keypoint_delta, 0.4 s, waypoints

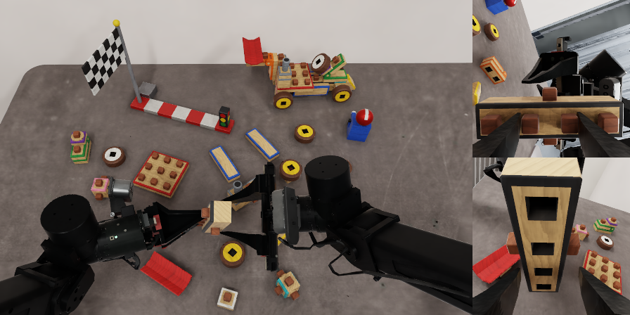R -12 555 271, -94 31 10, 0 -30 95, 48. L -60 529 256, 95 8 32, 18 -94 -30, 45. Camera 714, 0 81 58, 100 0 0

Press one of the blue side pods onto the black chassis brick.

R549469518511531518533553530 L500501499498511504503487497
